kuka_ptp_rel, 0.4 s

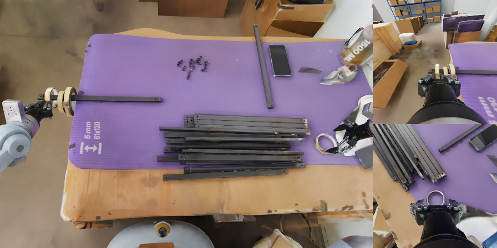R joints -113 -33 29 45 69 9 -71, 442 -665 41, 9 17 -98, 83 -56 -2, 102. L joints -19 -11 63 -107 -101 22 -34, 596 412 57, 76 8 -64, 4 -100 -8, 17. Camera 161 -16 863, 39 -9 -91, -3 -100 9

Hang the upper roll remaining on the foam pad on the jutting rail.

R: PTP_REL {A1 -2.48, A2 0.35, A3 1.00, A4 -0.79, A5 0.70, A6 0.86, A7 0.59}
R: GRIP(87.8)
L: PTP_REL {A1 1.07, A2 -0.42, A3 0.68, A4 0.28, A5 0.72, A6 -1.95, A7 0.76}
L: GRIP(32.4)
